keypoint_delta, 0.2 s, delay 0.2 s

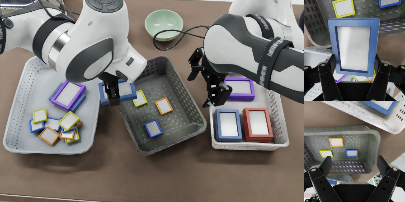R 116 699 408, -28 95 -12, 37 -1 -93, 87. L -119 728 430, -9 100 3, 20 4 -98, 67. Camera 858, -1 88 48, 100 1 0

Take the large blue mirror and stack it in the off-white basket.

R480504479511493536441494512 L558500475486504536527496506
